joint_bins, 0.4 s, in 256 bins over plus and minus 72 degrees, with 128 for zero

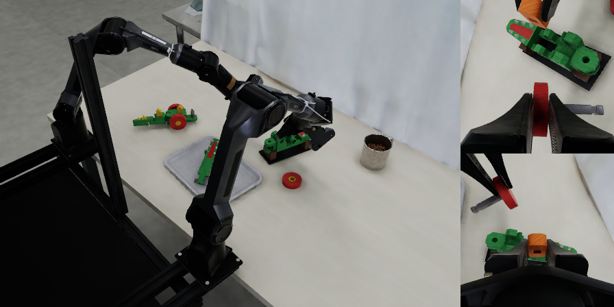R joints -18 113 -73 57 48 56, 440 -180 125, 34 61 -71, 94 -20 28, 23. L joints -45 120 -89 10 24 30, 402 -76 130, 50 -39 -77, -86 -24 -45, 14. Camera -424 -796 967, 52 52 -68, 71 -70 0

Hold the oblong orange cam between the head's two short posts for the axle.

128 137 126 135 126 127 0 128 128 128 127 127 129 0
